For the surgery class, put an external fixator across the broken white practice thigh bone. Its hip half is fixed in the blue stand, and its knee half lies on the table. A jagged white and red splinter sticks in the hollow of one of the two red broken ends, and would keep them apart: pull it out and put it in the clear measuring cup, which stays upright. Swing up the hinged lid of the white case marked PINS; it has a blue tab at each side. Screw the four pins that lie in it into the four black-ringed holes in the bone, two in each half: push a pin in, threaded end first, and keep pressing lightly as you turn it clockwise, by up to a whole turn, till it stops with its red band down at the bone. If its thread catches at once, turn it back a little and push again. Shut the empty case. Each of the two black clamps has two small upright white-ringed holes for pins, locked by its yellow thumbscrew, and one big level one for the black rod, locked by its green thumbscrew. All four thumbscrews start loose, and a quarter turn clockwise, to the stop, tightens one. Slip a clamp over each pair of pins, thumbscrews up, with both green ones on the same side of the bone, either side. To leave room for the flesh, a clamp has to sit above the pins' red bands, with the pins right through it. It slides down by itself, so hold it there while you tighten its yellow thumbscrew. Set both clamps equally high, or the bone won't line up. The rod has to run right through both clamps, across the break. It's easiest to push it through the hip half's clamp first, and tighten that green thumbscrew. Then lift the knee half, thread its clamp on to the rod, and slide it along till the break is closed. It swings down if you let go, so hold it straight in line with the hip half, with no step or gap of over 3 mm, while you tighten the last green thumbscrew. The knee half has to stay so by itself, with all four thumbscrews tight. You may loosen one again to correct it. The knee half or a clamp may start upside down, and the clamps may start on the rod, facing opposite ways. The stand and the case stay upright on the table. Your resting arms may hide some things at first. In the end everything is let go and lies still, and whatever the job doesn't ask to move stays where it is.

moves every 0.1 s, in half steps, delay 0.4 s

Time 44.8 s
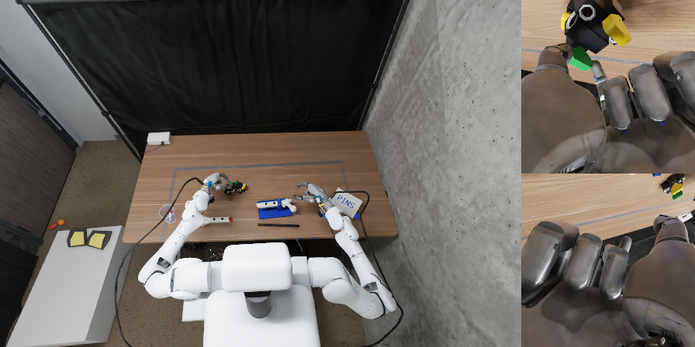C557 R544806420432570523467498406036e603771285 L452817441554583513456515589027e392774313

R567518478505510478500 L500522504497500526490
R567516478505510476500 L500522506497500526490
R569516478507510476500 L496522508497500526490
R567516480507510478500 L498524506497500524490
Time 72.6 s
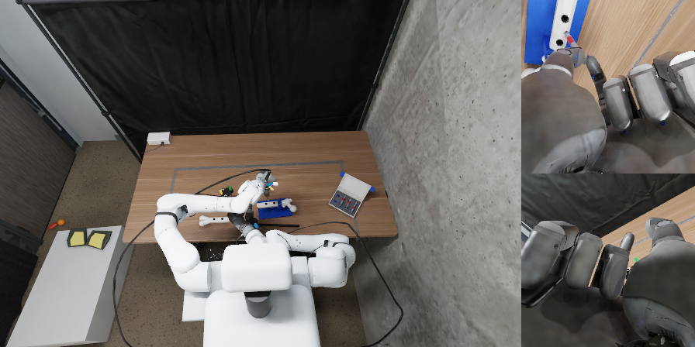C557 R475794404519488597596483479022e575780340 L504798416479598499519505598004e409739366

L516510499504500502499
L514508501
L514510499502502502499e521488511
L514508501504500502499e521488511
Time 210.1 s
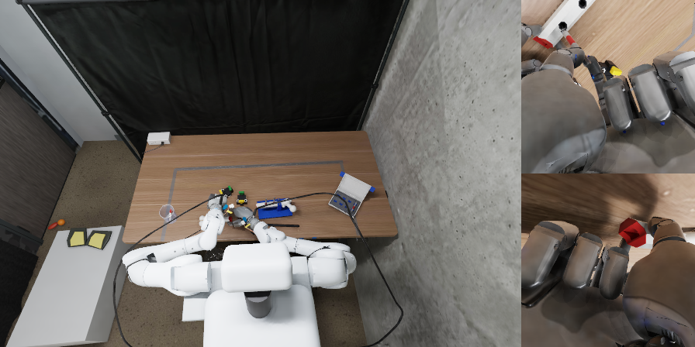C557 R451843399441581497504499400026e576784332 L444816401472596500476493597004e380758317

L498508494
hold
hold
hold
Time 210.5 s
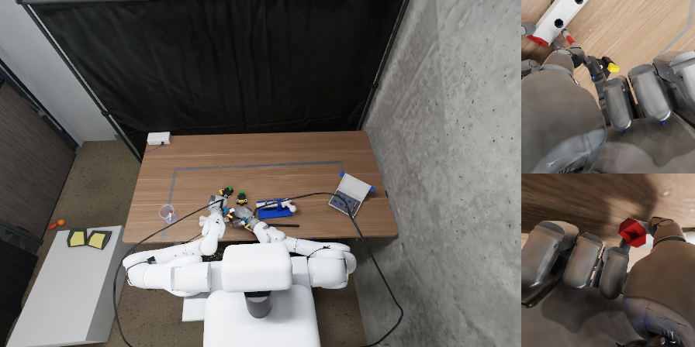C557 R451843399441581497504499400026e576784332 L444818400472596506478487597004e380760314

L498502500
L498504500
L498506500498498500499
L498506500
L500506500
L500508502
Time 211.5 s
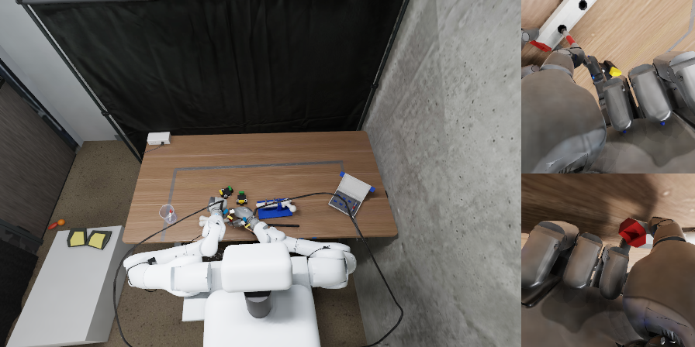C557 R451843399441581497504499400026e576784332 L443820400472596505477488597004e381760314

L502504502
L500504504
L496504504
L494504504
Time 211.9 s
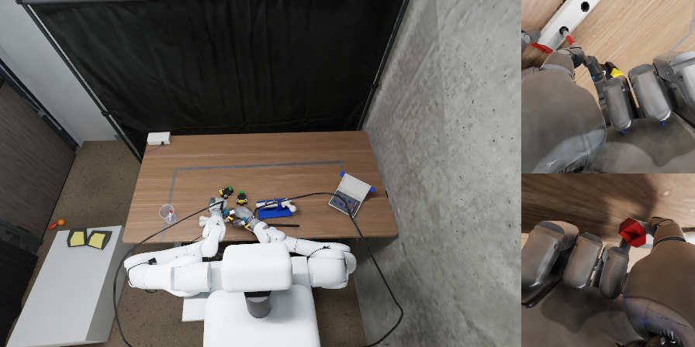C557 R451843399441581497504499400026e576784332 L444821400472596505477488597004e381761314

L494504500
L496502496
L498502496
L500504498
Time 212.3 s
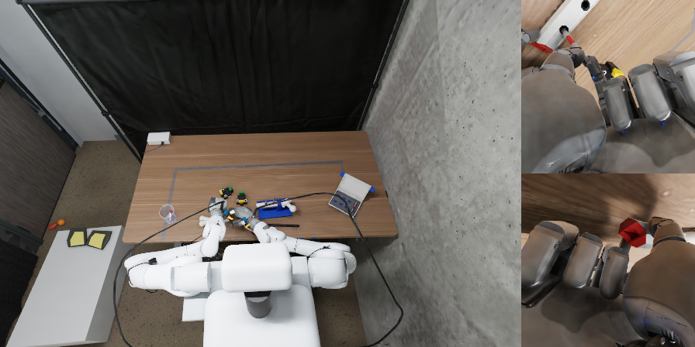C557 R451843399441581497504499400026e576784332 L443822400472596505477488597004e381761314

L500506500e506510492
L500508502e506512492
L500512500
L500514500
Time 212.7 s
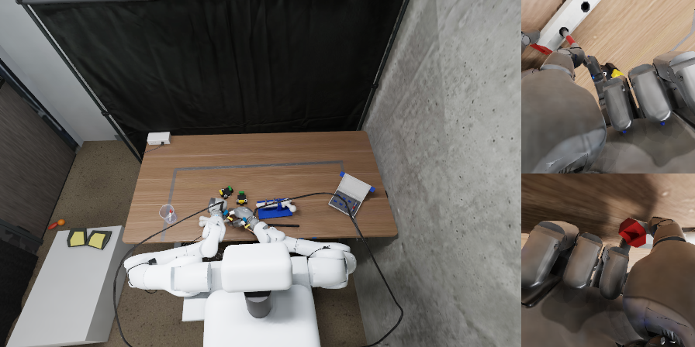C557 R451843399441581497504499400026e576784332 L443823400472596505477488597004e381761313

L500514500
L500514500
L500512500
L500514500
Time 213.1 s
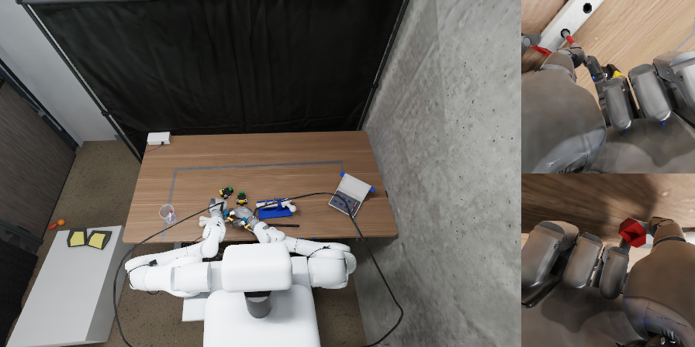C557 R451843399441581497504499400026e576784332 L443824400472596505477488596004e382763312

L500508500
L500504500
L498504498
L498504498
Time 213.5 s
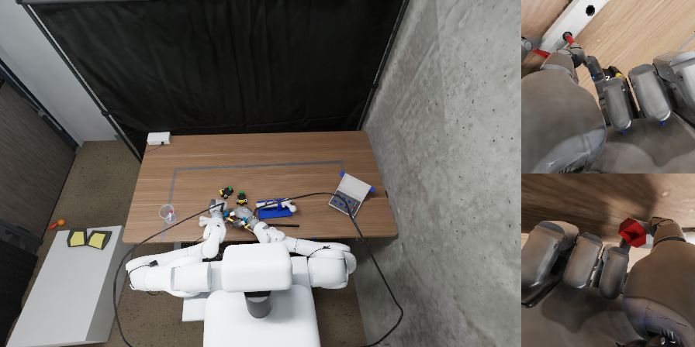C557 R451843399441581497504499400026e576784332 L443827400472596505477488597004e382763312

L500500500
hold
hold
hold
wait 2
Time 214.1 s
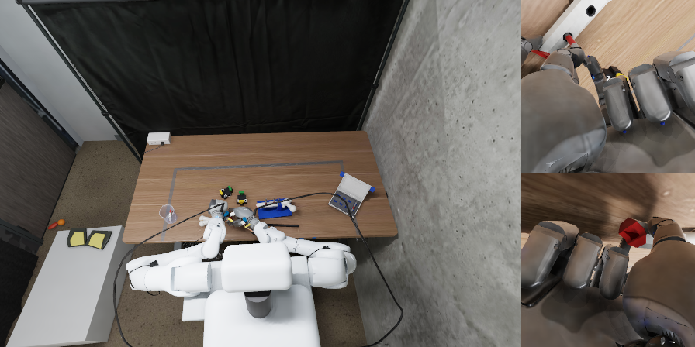C557 R451843399441581497504499400026e576784332 L443827400472596505477488596004e382763311

L500502500
L500502500500516500499
L500502500500532500499
L498502496500538500499
L496502496498538502499
L496502496498538502499
L496502498498538502499
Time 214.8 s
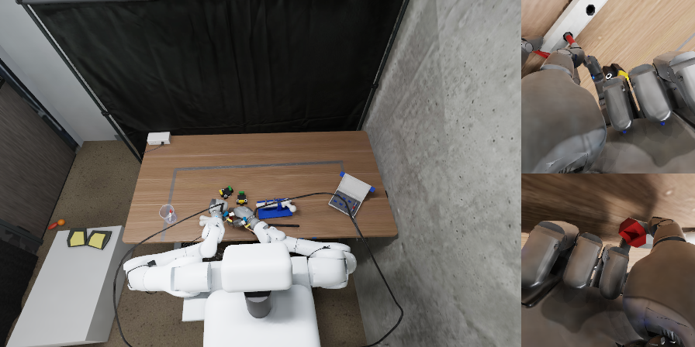C557 R451843400441581498503500400026e576784332 L444827400473596508487488598004e379757311

L494502498498538502499
L494502498498538502499
L494502498498538500499
L494502498498538500499
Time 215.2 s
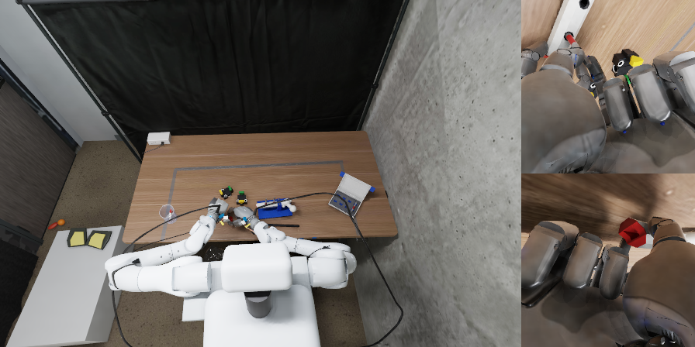C557 R451843400441581498503500400026e576784332 L444827400476596515514489598004e371743308

L494502498500538500499
L494502498500538500499
L496502500498538502499
L496502502498538502499
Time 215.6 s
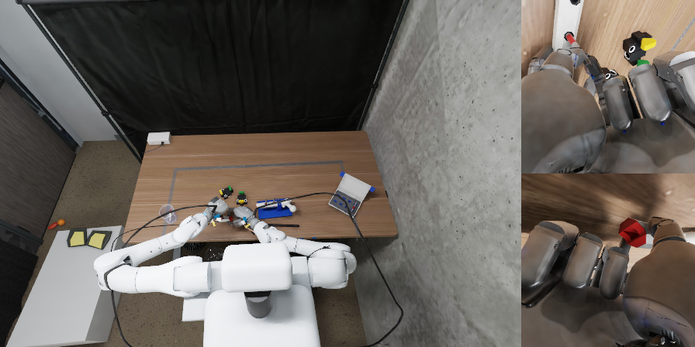C557 R451843400441581498503500400026e576784332 L444827400481596519540490591004e369734306

L498502502498538500499
L498502502498538498499
L498502504498536498499e515548525
L498502504500536500499e518552529
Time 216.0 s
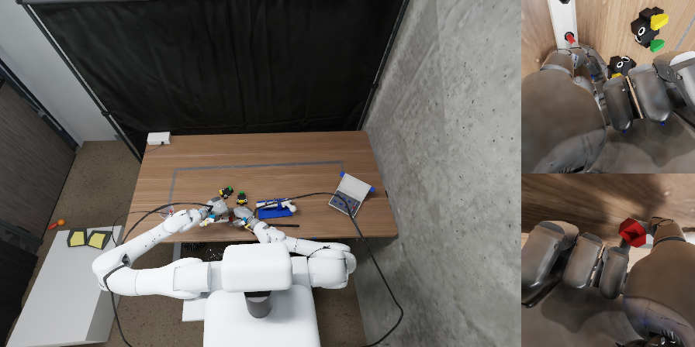C557 R451843399441581497504499400026e576784332 L444827399486596523564491576004e370735307

L498502504500536500499
L498502504498536500499
L500502504498538500499
L500502504498538500499
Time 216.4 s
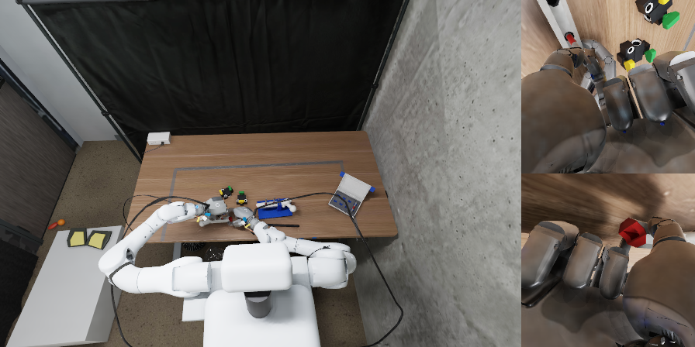C557 R451843399441581497504499400026e576784332 L444827399493597525582491556004e372741313

L500502504498536500499
L500502504498536500499
L502502504498538500499
L502502504498538500499
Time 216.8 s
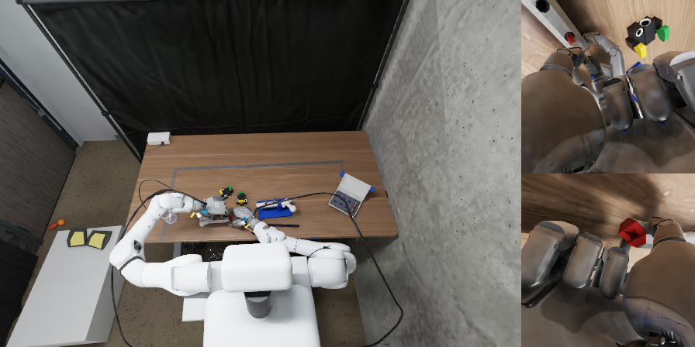C557 R451843399441581497504499400026e576784332 L444827399501597525594491532004e376747322

L502502504498538502499
L502502504500538502499e511396587
L502504502500524502499
L494504498500514502499e498434536
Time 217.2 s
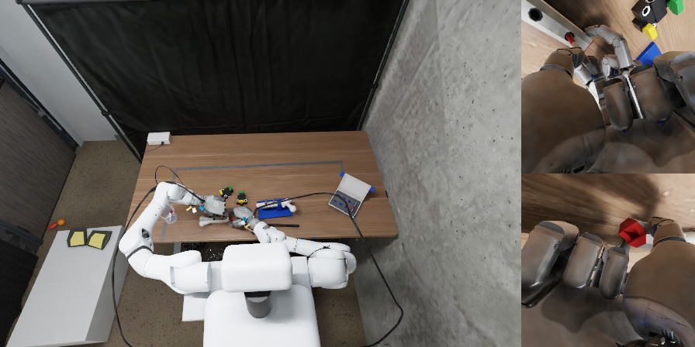C557 R451843399441581497504499400026e576784332 L443827399508597523599490506004e380746334

R496500496 L492504496500508502499e499464516
R496500496 L494504496e498492502
R496500496 L498504496
R498500496 L498504498
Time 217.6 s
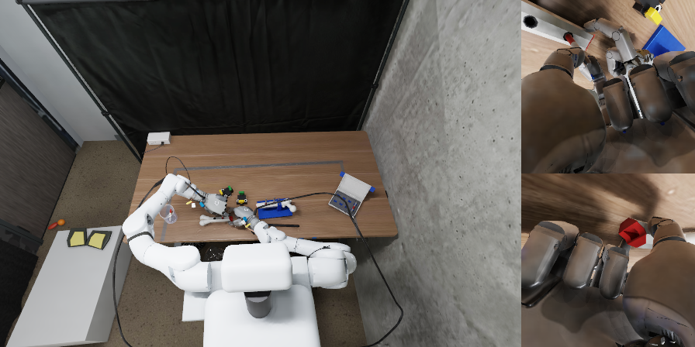C557 R451843400441581498503500400026e576784332 L444827400511597521599491491004e383737344

L498504498e498510494
L498504498e498512492
Le498514492
Le498514492
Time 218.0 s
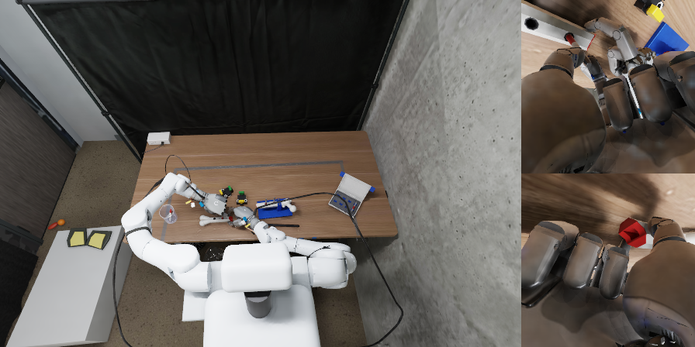C557 R451843400441581498503500400026e576784332 L444827399511597521599491490004e383733346

L500502498500500500517
L500502498500500500517
L498504498500500500511
R504500506
R506500508
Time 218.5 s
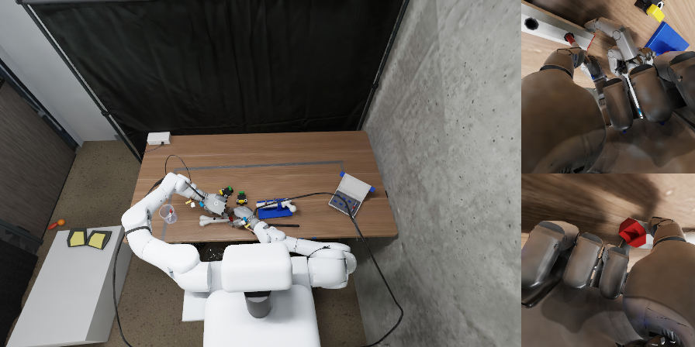C557 R451843400441581498503500400026e576784332 L444827399511597521599491490006e383733346

R504500508
R504500508
R504500506 L502496500500486502500
R504500506 L502494502500472504500
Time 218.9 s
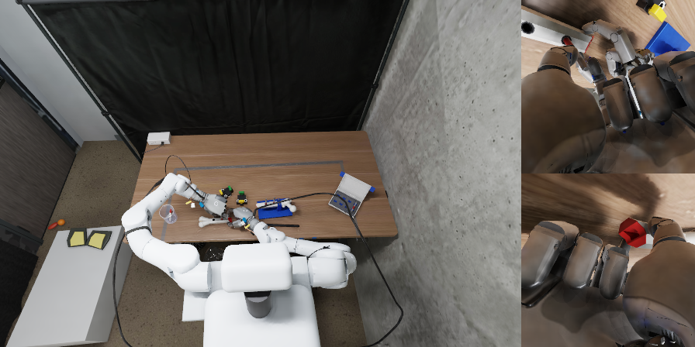C557 R450843399441581497504499400026e576784332 L443828399511597521599491490016e382733345

R504500506 L498494498500468506500
R504500506 L498494496500468506500
R502500504 L498494496500466504500
L498494496500466504500
L498498496500468506500
L500500496500468506500
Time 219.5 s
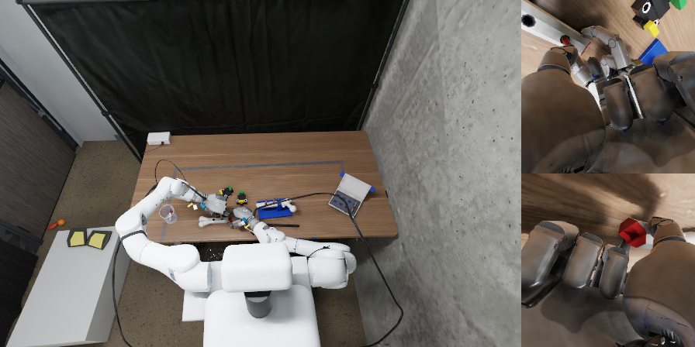C557 R450843399441581497504499400026e576784332 L444827400503597522599495512016e378732339

L500502496500466504500
L500502494500466504500
L500504492500468504500
L503506490500468504500
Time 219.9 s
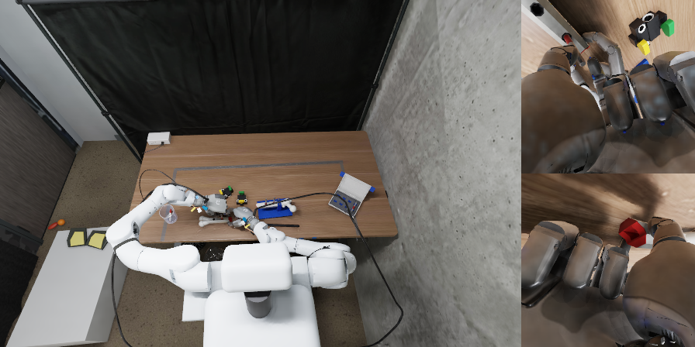C557 R451843399441581497504499400026e576784332 L444826400494597522593498536016e373730330

L503508490500468504500
L505506490500468504500
L505504490500480502500
L507504490
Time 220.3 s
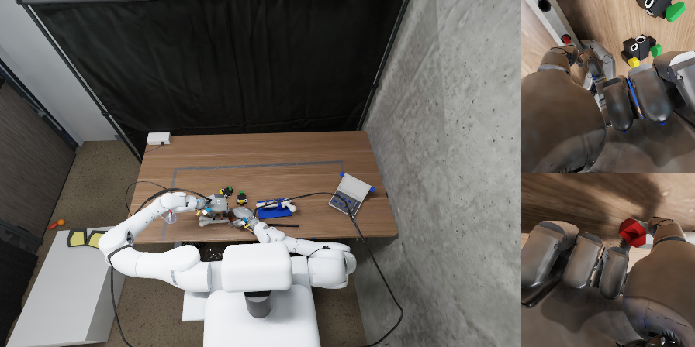C557 R451843399441581497504499400026e576784332 L443826401486597520582500558016e371729322

L502502494
hold
hold
hold
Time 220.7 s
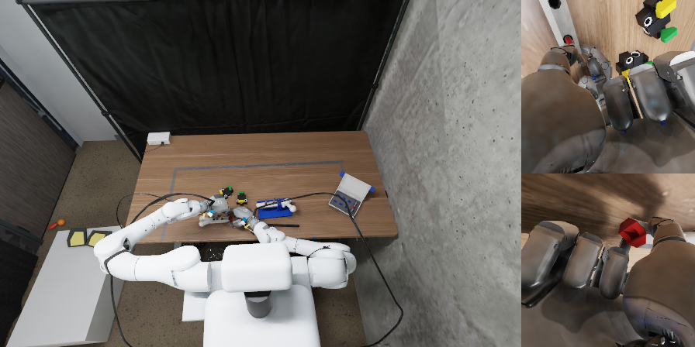C557 R451843399441581497504499400026e576784332 L444826400482597518572501569016e369728318

hold
L500498498500500504500
L498496498500500508500
L500494500500502504483
L500494504500500500483
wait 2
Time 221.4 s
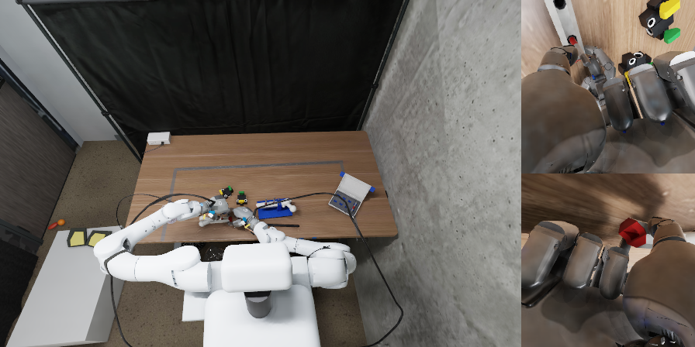C557 R451843399441581497504499400026e576784332 L443827399479596517572504569016e369728318

hold
hold
hold
hold
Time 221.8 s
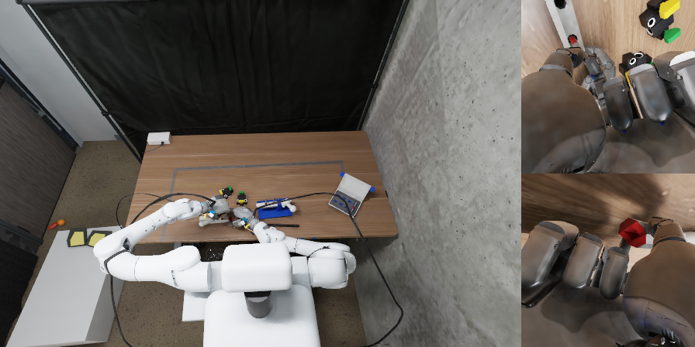C557 R450843399441581497504499400026e576784332 L443826399479596517572504569005e370728319

hold
L500500502
L500502502
L500502502500516500498
L500502502500532500498
L500502502498538500498
L500500502498538500498
L500500500500500500498
L500500500500500500498
L498502496500508500498
L500502498498506500498
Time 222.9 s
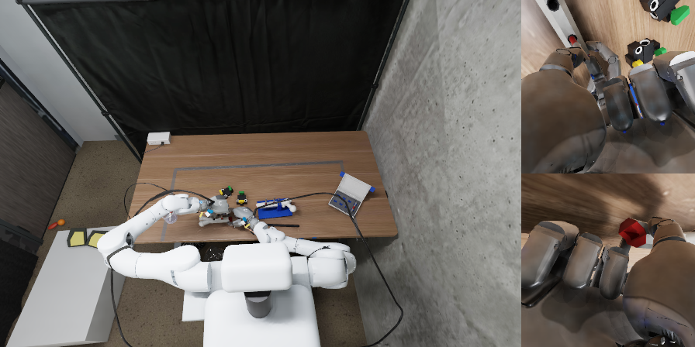C557 R451843399441581497504499400026e576784332 L444827399484596521587504549005e371729323

hold
hold
hold
R500500498500500500520 L500502498500500500516
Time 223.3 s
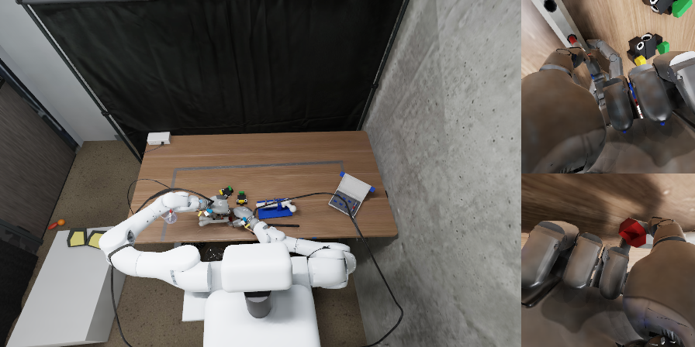C557 R451843399441581497504500400026e576784332 L443826399484596521587504549005e371729325

R500500500500500500520 L500502498500500500516
R500500500500500500517 L500502498500500500510
R496496498
R496496498
R496496498
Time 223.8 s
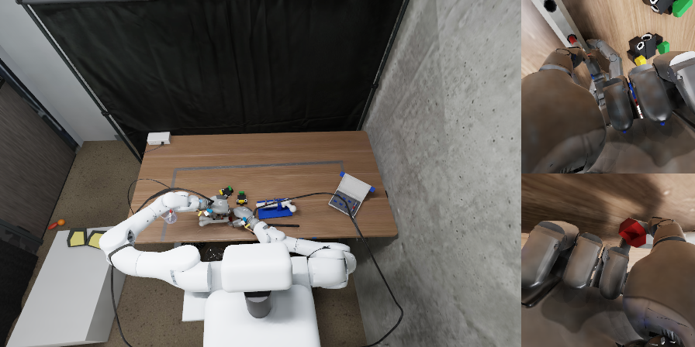C557 R451843400442581498503499400039e576784332 L444826399484596521587504549015e371729325

R498498498
R498498500
hold
R516474501 L496482500
R532448502 L492464500
R546434509 L492456504
R550434509502500500500 L492458506
R544444508 L494464504
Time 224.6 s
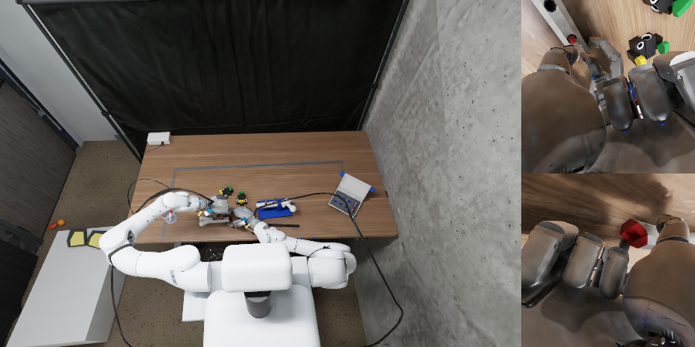C557 R451842399441581497504499400041e578783332 L443826398484597521587504549016e371728324

R546446509502498498500 L494468504
R550442507 L494468504
R555438511504500496500 L494466502
R536458510 L496476504
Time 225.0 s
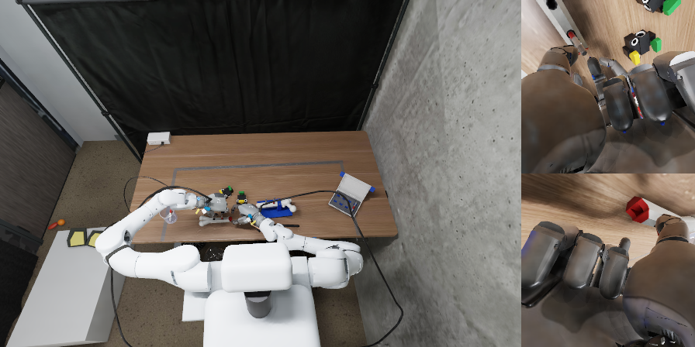C557 R460831399442581497504499400041e587779331 L442818398484597521587504549016e370726323

R534460508502498498500 L498488504
R544454504
R557440511504498496500
R561444511506498494500
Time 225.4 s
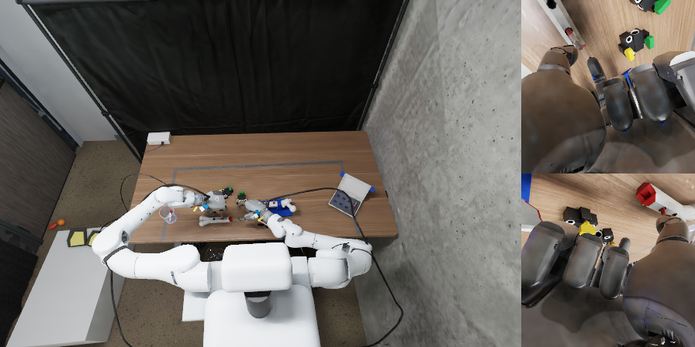C557 R469821400443582497505500400041e596772331 L441813399484597521587504549016e370724322

R566452510504496494500
R566460510504496494500
R569468514506496492492
R573476512506496492492
